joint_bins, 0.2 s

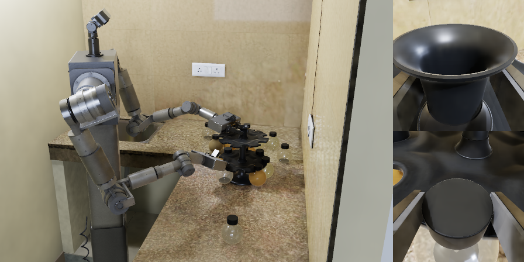R joints 109 -97 -106 -78 28 38 -31, 548 4 115, 74 55 -40, 59 -81 -1, 40. L joints -107 -92 124 -96 -33 33 24, 651 55 249, 64 -75 -16, -76 -65 -1, 38. Camera 178 -1766 933, 13 93 -34, 99 -14 0

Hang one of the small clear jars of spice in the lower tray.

130 132 123 130 131 123 133 116 126 128 128 128 127 133 125 110
